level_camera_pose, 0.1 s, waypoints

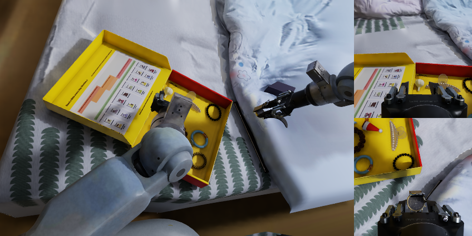R 533 577 395, -22 97 14, 52 -1 85, 42. L 186 559 375, 20 55 81, 97 -1 -24, 43. Camera 718, 31 84 45, 94 -35 0
R633644349478597514552499585042 L546640344520555581597499476043

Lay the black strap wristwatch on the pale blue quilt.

R650645350480597516559499580000 L562641343523557579596498473033
